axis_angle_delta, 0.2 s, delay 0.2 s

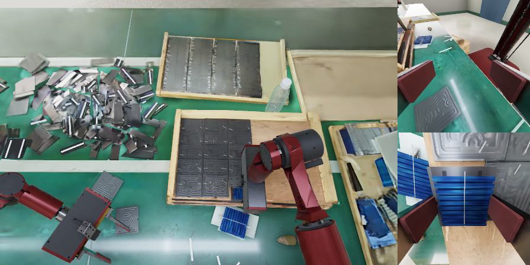R 565 -121 66, 0 0 -100, 100 -2 0, 66. L 415 230 95, -42 -78 -47, -88 47 0, 79. Camera 404 8 804, 42 1 -91, 1 -100 -1

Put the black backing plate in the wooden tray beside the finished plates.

right position: 0.0 0.0 0.0; rotation: 0.27 -0.95 -0.17 0.1; gripper: 7.9
left position: 0.0 0.0 0.0; rotation: 0.13 -0.95 -0.28 0.1; gripper: 7.8
